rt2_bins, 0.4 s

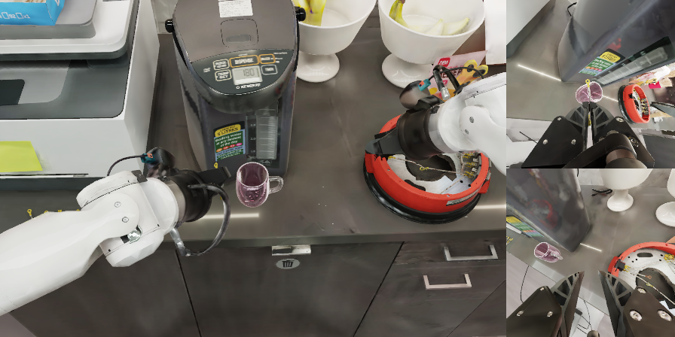R 541 -229 160, 44 39 -81, 41 -89 -20, 21. L 484 47 146, 60 -45 -66, 9 -78 62, 2. Camera 17 12 869, 57 -3 -82, -6 -100 0

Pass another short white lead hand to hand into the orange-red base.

0 109 156 138 155 146 109 179 124 82 132 105 126 131 255
